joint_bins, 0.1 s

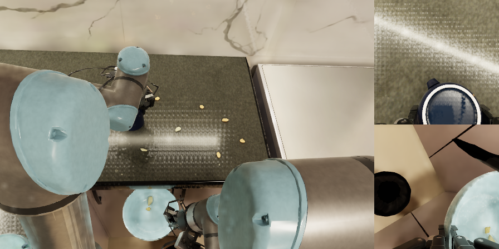R joints 103 -63 149 -187 -72 33, 254 33 -72, 5 36 -93, 14 92 36, 8. L joints -92 -104 -125 -32 97 -215, 512 272 46, 15 14 -98, 69 -73 0, 74. Camera -3 0 849, 56 9 -82, 29 -95 9

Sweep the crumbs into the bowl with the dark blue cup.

128 128 128 128 128 128 1 125 132 125 123 126 128 98
